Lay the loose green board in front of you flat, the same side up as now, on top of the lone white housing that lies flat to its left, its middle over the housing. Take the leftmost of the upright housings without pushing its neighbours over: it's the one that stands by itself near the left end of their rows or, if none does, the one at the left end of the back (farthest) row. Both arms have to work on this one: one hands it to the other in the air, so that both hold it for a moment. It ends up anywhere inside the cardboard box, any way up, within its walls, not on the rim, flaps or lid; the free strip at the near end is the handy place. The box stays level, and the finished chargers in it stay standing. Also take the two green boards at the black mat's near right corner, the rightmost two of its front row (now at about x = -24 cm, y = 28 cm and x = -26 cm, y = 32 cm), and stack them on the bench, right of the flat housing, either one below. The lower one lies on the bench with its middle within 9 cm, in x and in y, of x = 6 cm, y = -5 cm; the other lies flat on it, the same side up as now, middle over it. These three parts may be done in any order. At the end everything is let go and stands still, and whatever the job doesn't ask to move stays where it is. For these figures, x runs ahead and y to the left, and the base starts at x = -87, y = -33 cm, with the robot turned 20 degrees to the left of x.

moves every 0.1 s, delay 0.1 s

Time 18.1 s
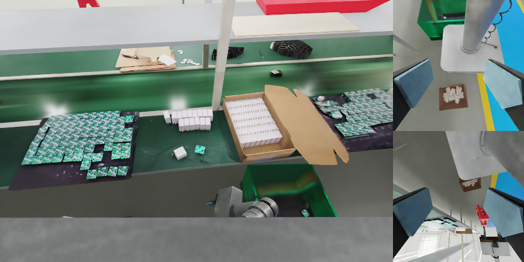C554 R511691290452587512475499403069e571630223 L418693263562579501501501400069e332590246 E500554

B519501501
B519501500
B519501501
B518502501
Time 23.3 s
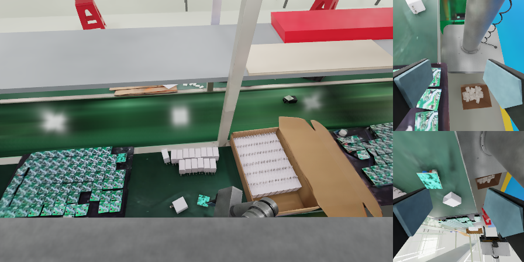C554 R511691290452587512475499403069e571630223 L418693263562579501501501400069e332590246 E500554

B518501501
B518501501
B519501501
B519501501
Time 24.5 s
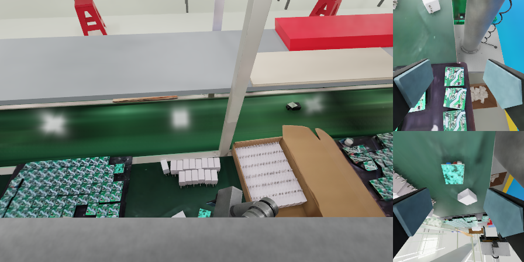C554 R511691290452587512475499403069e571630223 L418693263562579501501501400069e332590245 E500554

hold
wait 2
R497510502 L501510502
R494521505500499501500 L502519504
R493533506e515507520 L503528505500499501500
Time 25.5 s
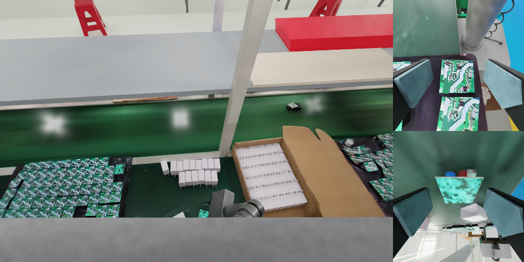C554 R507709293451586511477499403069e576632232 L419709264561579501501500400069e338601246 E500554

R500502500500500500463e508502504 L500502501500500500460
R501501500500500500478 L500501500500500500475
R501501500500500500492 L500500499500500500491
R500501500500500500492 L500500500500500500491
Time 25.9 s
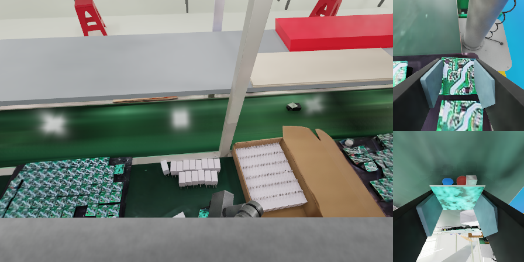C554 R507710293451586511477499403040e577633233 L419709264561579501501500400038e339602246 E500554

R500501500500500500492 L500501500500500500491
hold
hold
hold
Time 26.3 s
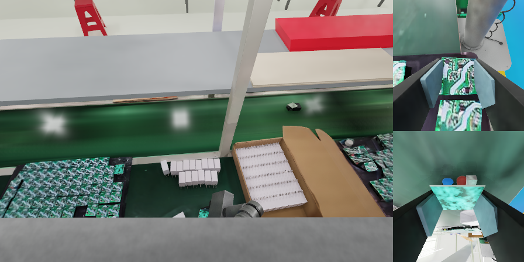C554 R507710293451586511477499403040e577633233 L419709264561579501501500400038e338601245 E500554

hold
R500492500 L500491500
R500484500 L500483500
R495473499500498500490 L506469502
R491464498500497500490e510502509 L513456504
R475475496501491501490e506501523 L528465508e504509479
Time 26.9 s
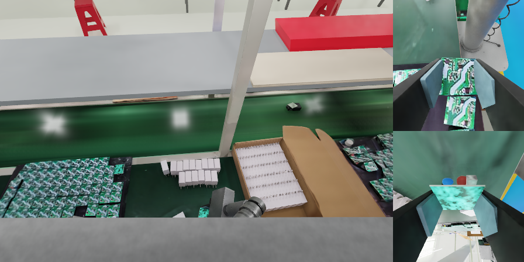C554 R506701292451586510478498402040e576632234 L421699265561579501501500400038e337600242 E500554

R464491494501484500490 L541479512e519530483
R459496493500483500490 L534488512
R456496494500482500490 L523495509
R467497496500487500490e488491534 L511499505
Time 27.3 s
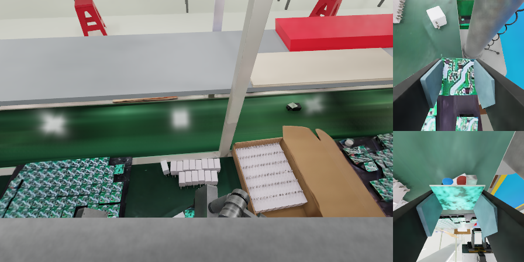C554 R491696289450586498501499400040e573631244 L434690269561579501501500400038e341606236 E500554

R480498498501493501490e499494526 L503500502
R494501499501496499490
Le502503495
Le502503495
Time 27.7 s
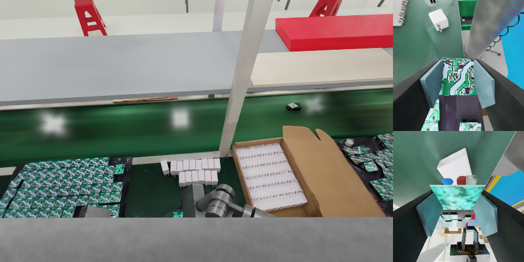C554 R484695288450586494511499401040e570628253 L436690270561580501501500400038e343608237 E500554

hold
hold
hold
hold
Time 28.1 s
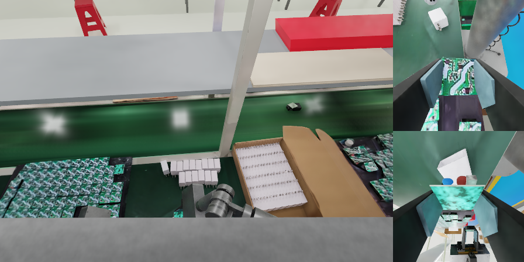C554 R484695288450586494511499401040e570628253 L436690270561579501501500400038e343609236 E500554

hold
hold
hold
R498508500
R496515499
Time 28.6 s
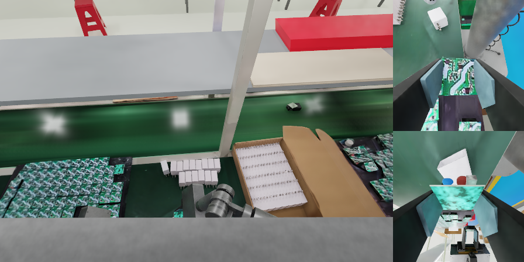C554 R484697288450586494511499401040e570628254 L436690270561580501501500400038e343609236 E500554

R498514499
R500512499e506499512
R500507500e508500511
R502503501
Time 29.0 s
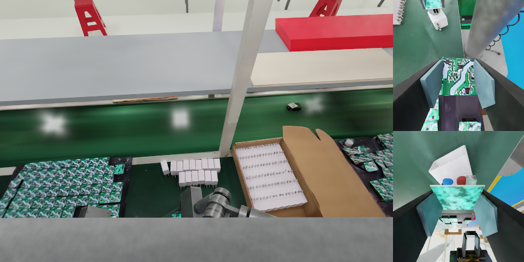C554 R483701287450586494511499401040e570627256 L436690270561580501501500400038e343609236 E500554

R500500500500500500523
R500500500500500500523
R500501500500500500511
hold
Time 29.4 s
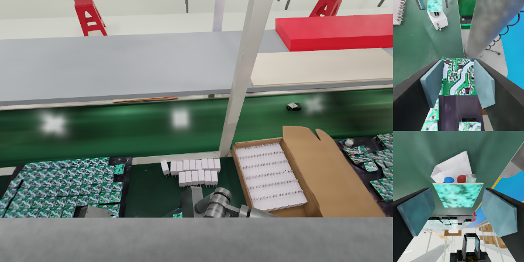C554 R483702287450586494511499401062e570627257 L436690270561580501501500400038e343609236 E500554

hold
hold
R500491500 L509500503
R501481500 L518500506
R512470505500503502494 L536499514
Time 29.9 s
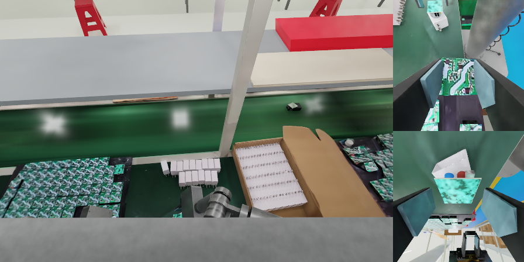C554 R482697287450586493511499401062e574628257 L439690271561580501501500400038e349614236 E500554

R523464511500505504494e535508505 L550499519e547541504
R538471516501508506500e548510501 L557499521e556541506
R551480522502511506500 L560498522
R555482522501512507500 L560497522
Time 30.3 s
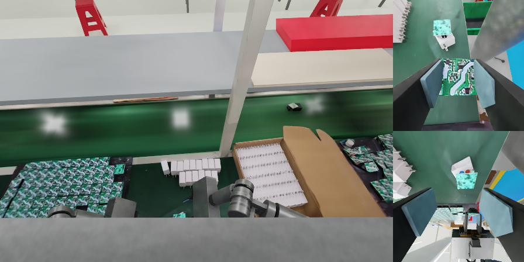C554 R494685293444583500502501400057e586631256 L459690278560580501501500400038e365626239 E500554

R554482522501511507500 L559498521e564523511
R554484522500511506500 L559499521e567519508
R554483523500512506500 L561497521
R553484522501511506500 L559497521
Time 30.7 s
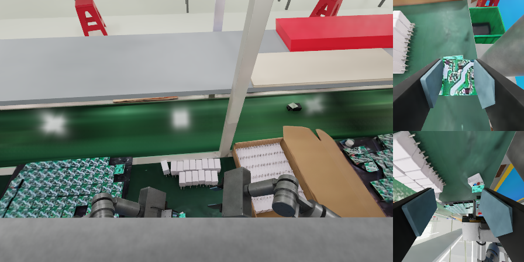C554 R520676305436576512482500402057e608632249 L487690288561579501501500400038e395635246 E500554

R551484521501511506500e532496481 L558498521e562500514
R537489515500508504500e519497485 L552503520e557496511
R523493510500505503500 L548508516
R511497505 L530521511
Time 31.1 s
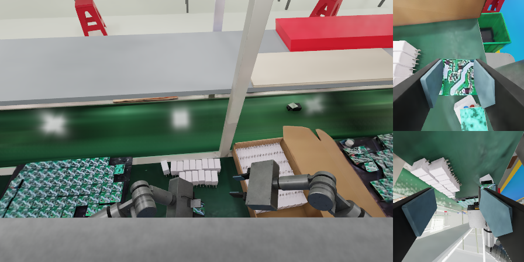C554 R536670311432570520470499404057e618631244 L510692296561579500501500400038e416634253 E500554

R504500501 L514535505
L503534501
L501527501
L500519501
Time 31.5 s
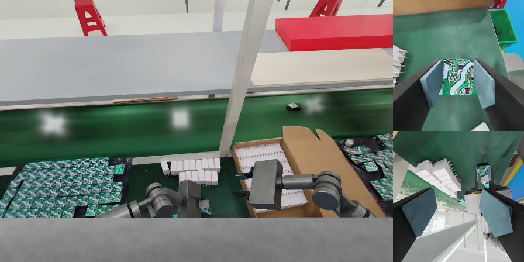C554 R537670312432570521470499405057e620630244 L513706297561579501501500400038e422632256 E500554

L499513500
L499507500
hold
L500500501500500500525
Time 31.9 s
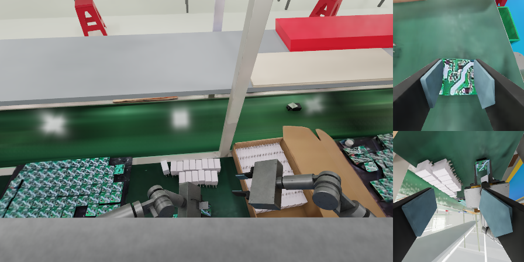C554 R537670312432570521470499405057e620630244 L513709297561579500501500400038e423632257 E500554

L500500500500500500525
L500500500500500500513
hold
hold
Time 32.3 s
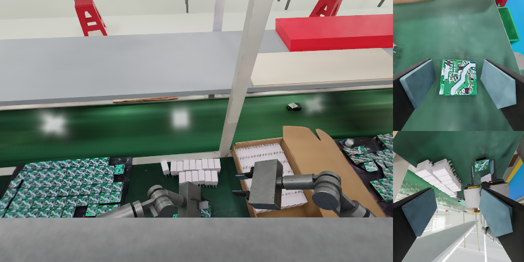C554 R537670312432570521470499405057e620630244 L513709298561579501501500400062e423632257 E500554

hold
L500491500
L500482500
L496467505500498501500
L491456509499497502500
L478469522499495504512
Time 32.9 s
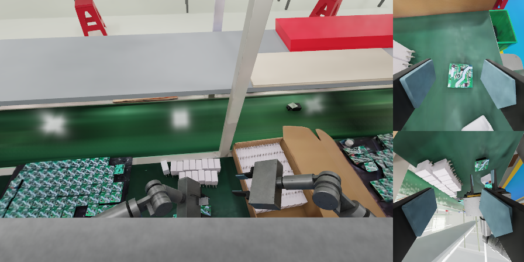C554 R537670312432570521470499405057e620630244 L511695299559580501503498400062e420632258 E500554

L466485533499493507512
L460493539499492508500
L457499542499492509500
L455501542499491510500e483490530
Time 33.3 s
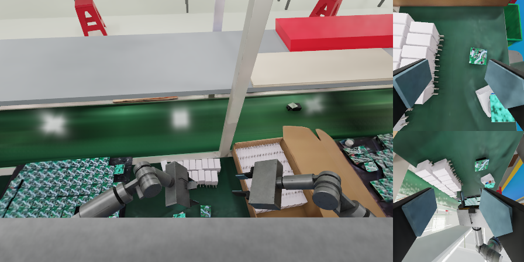C554 R537670312432570521470499405057e620630244 L494691315549587505514498401073e416630265 E500554

L455501543499491510500e482488532
L455501542499492510500
L455501542498491509500
L458500541499491509500
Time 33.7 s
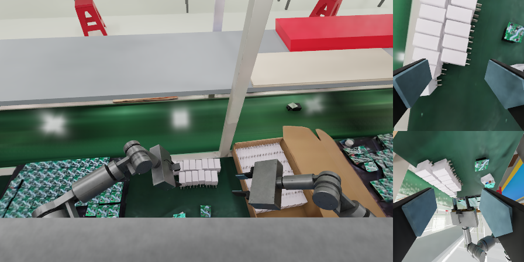C554 R537670312432570521470499405057e620630244 L475692332535593508528498404073e410625277 E500554

L459500540499492509500
L470500529499494506500
L481499519500496504500
L492500508e495493510
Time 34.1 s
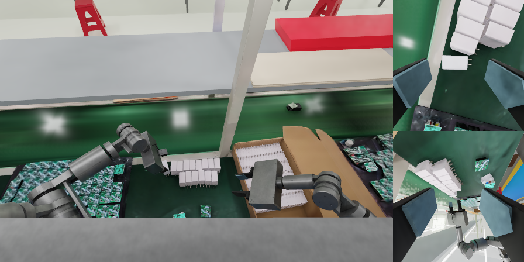C554 R537670312432570521470499405057e620630244 L461692345524597510537500407073e408619285 E500554

L498500502e495496506
hold
hold
hold
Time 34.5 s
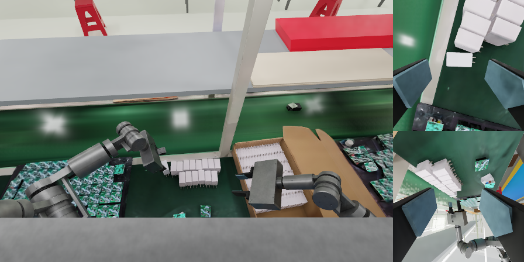C554 R537670312432570521470499405057e620630244 L460692345524597510538500407073e408618286 E500554

L501508501500501500500
L502516501500502500500
L500524500
L501529500499501500500
L501523500
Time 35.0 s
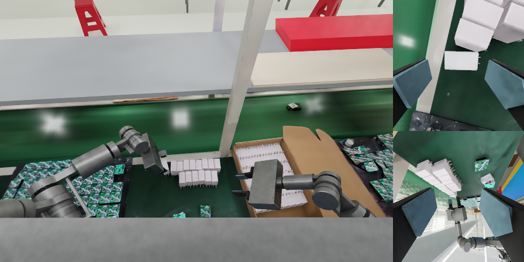C554 R537670312432570521470499405057e620630244 L460700346524597509536500407073e409618287 E500554

L499515499
L499507499500500500465
L500502500500500500465
L500501500500500500480e497498503
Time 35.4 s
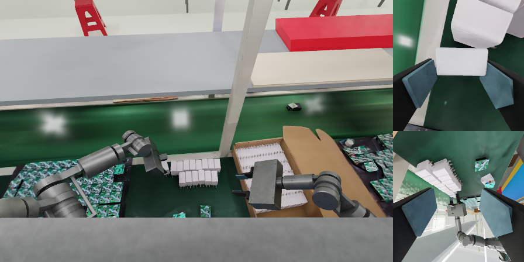C554 R537670312432570521470499405057e620630244 L460706346524597509535500406055e412617288 E500554

L500500500500500500489
L499500500500500501489
L500500500500500500489
hold
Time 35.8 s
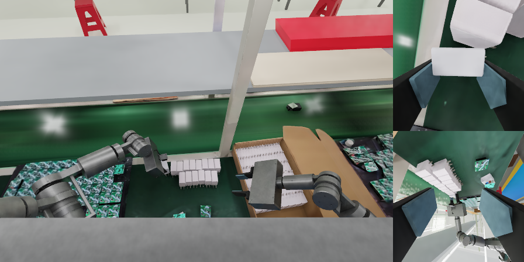C554 R537670312432570521470499405057e620630244 L460706346524597509535500406051e411616288 E500554

hold
hold
hold
L495492498
L489484496
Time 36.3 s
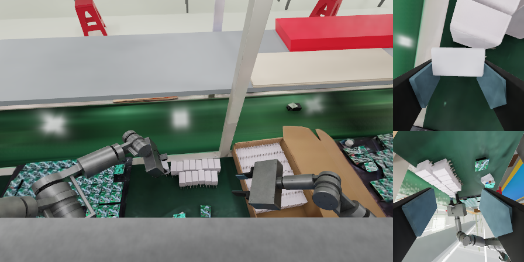C554 R537670312432570521470499405057e620630244 L460704346524597509536500407051e409617287 E500554

R497500500 L488467488
R495500500 L490452482
R489499499 L502458478497495497490
R485499499 L516466477494490493490
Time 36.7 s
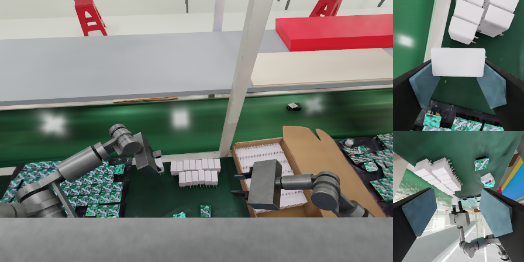C554 R536670311432570521470499405057e618631244 L457689340524597508537498407051e401620284 E500554

R478498498 L526480476489484488490
R474497498 L533490476486478485490
R471496498 L535493476485477484490
R469496498 L536493475485477483490
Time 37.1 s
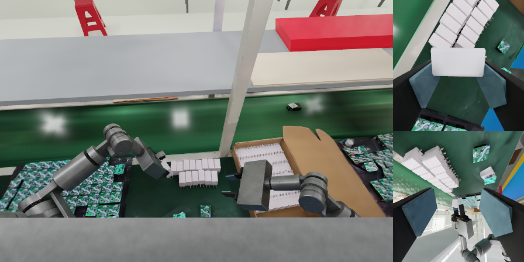C554 R525669310432570521470499405057e610632245 L470680328544590500561471426051e405625275 E500554

R470496498 L536492475484476484490
R472496498 L536493475484477484490
R477497498e477502500 L534493477486478485490e508513468
R481498498e480502498 L532493477486479486490e505512468
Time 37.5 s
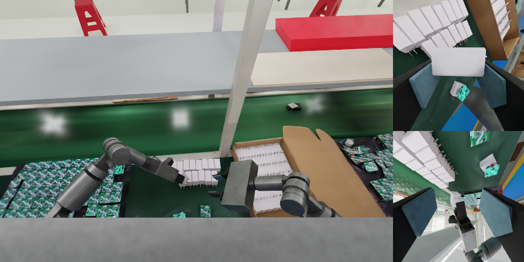C554 R513667310432570521470499405057e601633247 L486676319565576502571441462051e411631263 E500554

R486498499 L523495483490486490490
R493499500 L514499488493491494490
R497500500 L506499495497496497490
L501501498e493501501
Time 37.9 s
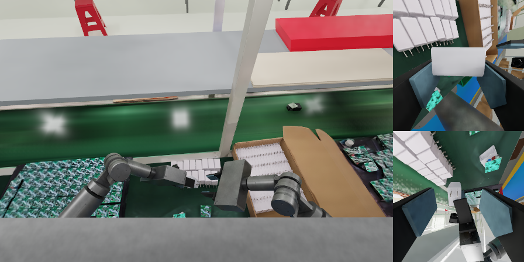C554 R509667309432570521470499405057e597634246 L493675313572569504568430480051e413634255 E500554

Le492501503
hold
hold
hold
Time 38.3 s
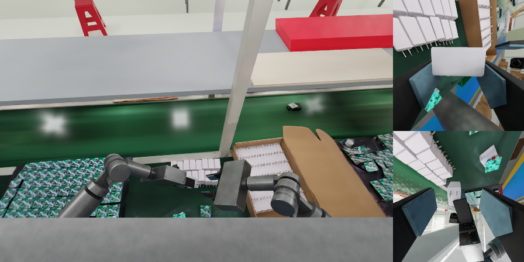C554 R509667309432570521470499405057e596634247 L493675314572569504568430479051e412634255 E500554

R495508505
R489515509
R484519511
R481522510
R484520507
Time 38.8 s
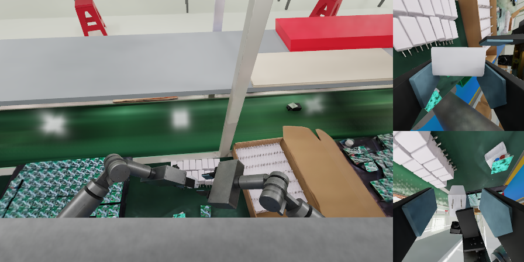C554 R504674313432570521469499405057e593633249 L493675314572569504568430479051e412634255 E500554

R485515505
R492508502500500500462
R498501500500500500462e503500503
R500500500500500500477e504500503
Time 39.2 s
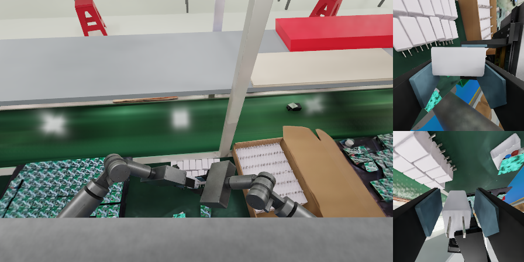C554 R499679315432571521469498405036e589633251 L493675314572569504568430479051e412634255 E500554

R501501500501500500491
R500500500501500500491
R500500500500500500491
hold
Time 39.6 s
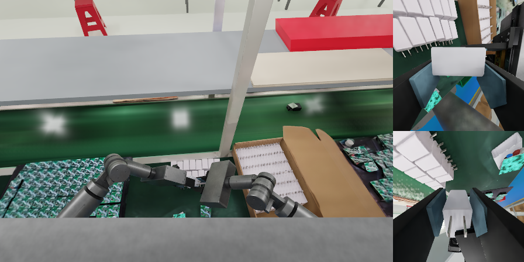C554 R499679315432570521469499405029e590633251 L493675314572569504568430479051e412634255 E500554

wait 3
L500500500500500500517
L500500500500500500517
L500500500500500500509
hold
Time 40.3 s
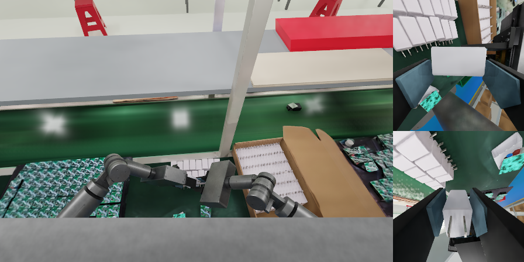C554 R499679315432570521469499405029e590633251 L493675314572569504568430479067e411634255 E500554

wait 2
L492492499
L483484499
L472487493504504500500
L463490488507508500500e459501495
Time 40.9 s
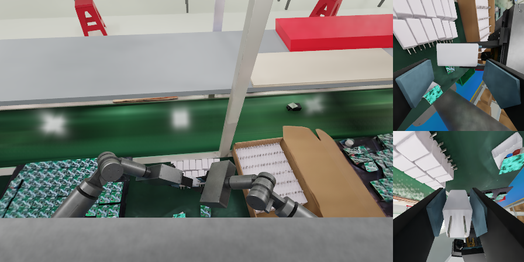C554 R499679315432570521469499405029e591633252 L486670312573569504567430475067e404634253 E500554

R508500497500498497490e511499507 L454504477511514501500e447500488
R517499494499496495490e516499508 L447516469516520502500
R536499488499493489490 L446520466517521503500
R551497484500492485490 L444521465517522503500
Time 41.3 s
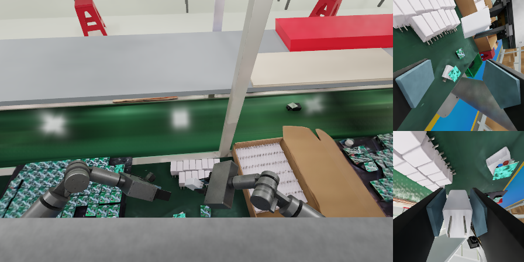C554 R508678311438577516476500403029e596632254 L466674300571570499558441444067e383632246 E500554

R556496483500491484490 L445520465517522503500
R560497481499490483490 L443521465517522503500
R560497481499490483490 L444521464517522503500
R560497481499490482490e520496502 L443521465517521503500
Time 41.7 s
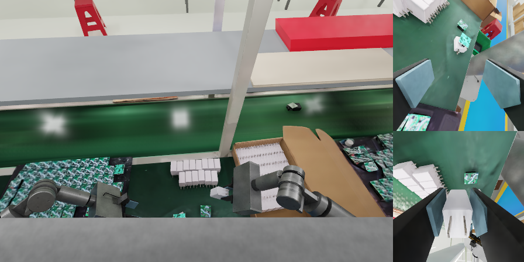C554 R530677304455589508489504401029e607631256 L445681287569573495537459417067e363624236 E500554

R561496481499489482490e517497499 L444520463516522503500
R558495481499490483490 L445520464517522503500
R559496482499490483490 L446519466516521503500
R560496481499489483490 L448519466515520503500
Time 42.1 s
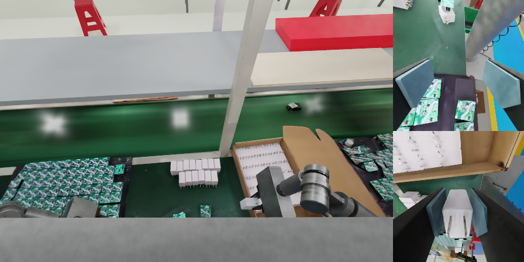C554 R557675296480598501507503400029e616629257 L422689272564576493506486401067e346611226 E500554

R559503487499492486490e523496487 L464514476510514502500
R558509493500494490490e526496480 L478508484505508501500e488484498
R542511496500497494490 L490504492503504501500e493490501
R527511500 L497502497
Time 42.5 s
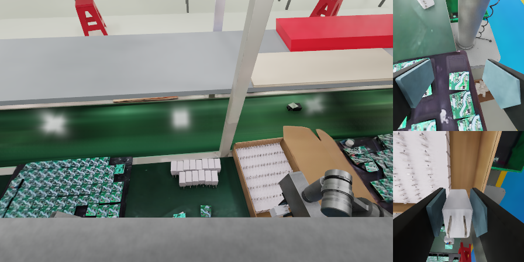C554 R581676291498600500519500402029e626626253 L408693263561579493489500401067e339601222 E500554

R514506501
R504501500
hold
hold
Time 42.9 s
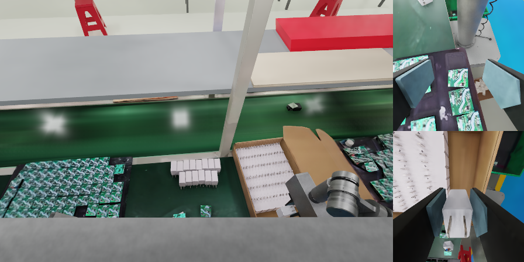C554 R586678292500600500519500402029e631624250 L408694263560579493488500401067e339601223 E500554

hold
R500511497500501500490 L500509500
R500520495500502500490 L500518501
R501532494 L500527502
R501541496 L501533501
R502539497e493506487 L500527501
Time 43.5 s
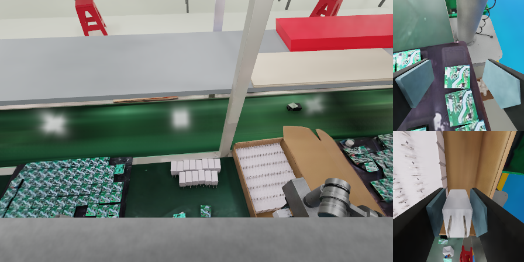C554 R586691291499600501517501401029e630625246 L408705263560579493488500401067e342606224 E500554

R501535498e491506490 L501517501
R499525498 L500508501500500500462
R500516498 L500502501500500500462
R500508500 L500500500500500500477
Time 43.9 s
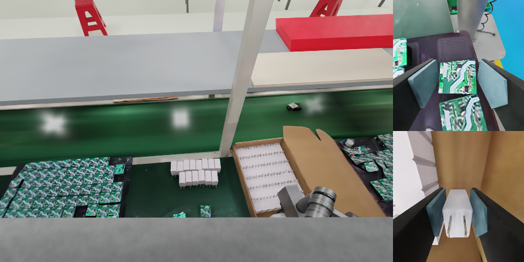C554 R586702290499600500517500401029e628627243 L408709263560579493488500401038e345610225 E500554

R500502500 L500500500500500500491
R500500500500501500514 L500501500500500500491
R500501500500501500512 L500501500500500500491
hold
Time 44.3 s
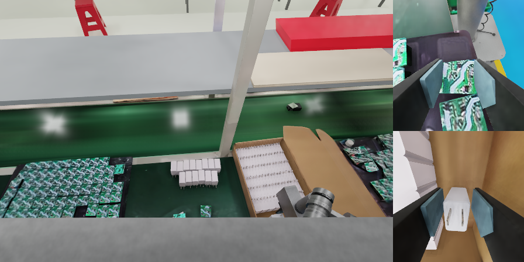C554 R586703290499600500517500401038e628627242 L408709263560579493488500401038e345609225 E500554

hold
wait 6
R500491500 L500489500
R500483500 L500478500
R500467501 L509465502
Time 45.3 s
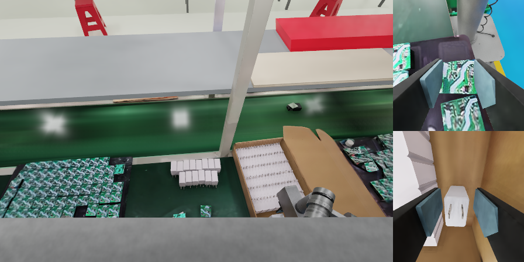C554 R586700289500600500516500401041e628627243 L408704263561579493488500401038e344608224 E500554

R500452501 L517454505
R500448502 L535467512500499499490
R500448501 L552485519500498499490
R500463501e488505509 L560494521500497499490
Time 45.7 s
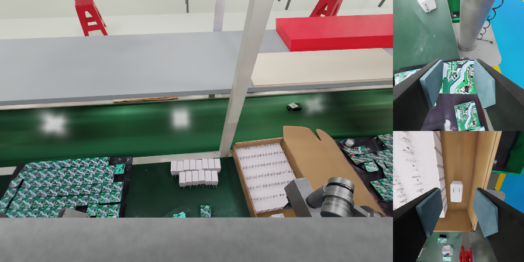C554 R587681289500600499516499401041e629626246 L419692267560579493490499401038e344608225 E500554

R498477502e485507504 L562496522501497499490
R498490501 L562497523501498500490
R499498501 L564497524500497499490
L563497523500497499490
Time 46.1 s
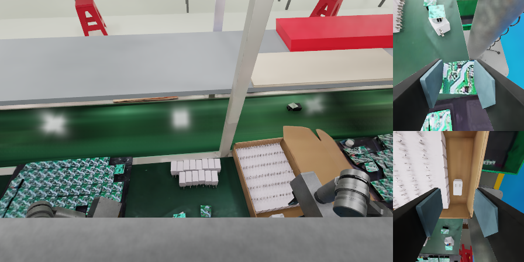C554 R586672290500600500516500401041e625627249 L445691277560580496494499400038e363624230 E500554

L563497523501497499490
L563497524501497499490e551518526
Re492504497 L563498523e552513528
Re491505496 L561497523500498499490
